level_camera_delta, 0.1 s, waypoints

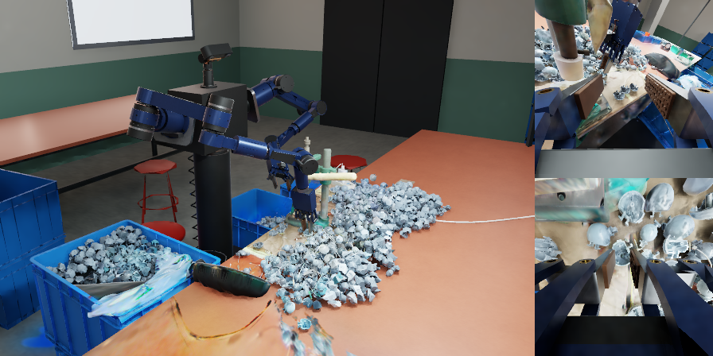R 157 818 1669, 14 97 21, 83 0 -55, 19. L 65 713 1841, 14 36 -92, -92 -29 -26, 53. Camera 860, 0 34 94, 100 0 0

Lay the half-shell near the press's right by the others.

R500509502500500500497 L499500499499500500501
